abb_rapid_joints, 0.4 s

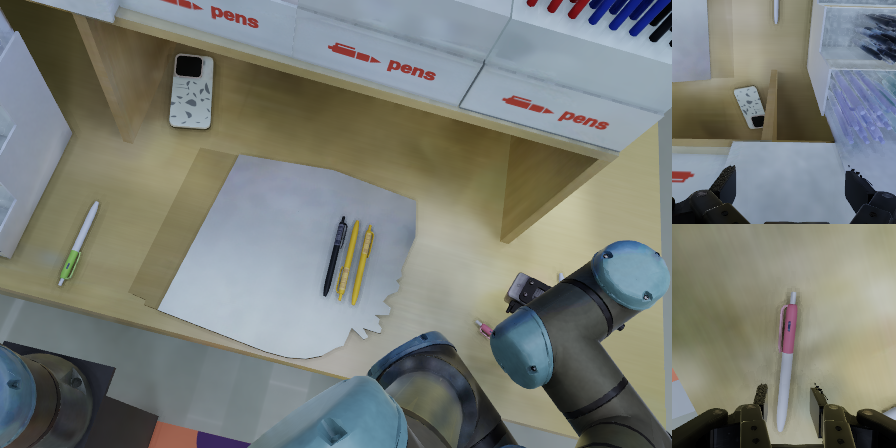R joints 45 -118 156 -131 -98 67, 221 -399 49, -6 -13 -99, 91 -41 0, 37. L joints 73 -126 112 -104 -82 -14, 382 348 423, 48 -1 -88, 4 100 0, 87. Camera 0 0 866, 40 -7 -91, 17 -97 15
T_ROB_R: MoveAbsJ [44.6,-118.1,155.8,-131.4,-98.4,67.0], vmax, fine, tool0;
T_ROB_R: g_MoveTo 37.1;
T_ROB_L: MoveAbsJ [72.9,-125.6,111.9,-104.4,-82.0,-14.5], vmax, fine, tool0;
T_ROB_L: g_MoveTo 87.4;

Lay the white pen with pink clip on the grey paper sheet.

T_ROB_R: MoveAbsJ [42.3,-119.1,156.5,-130.7,-98.4,68.6], vmax, fine, tool0;
T_ROB_R: g_MoveTo 36.8;
T_ROB_L: g_MoveTo 87.5;
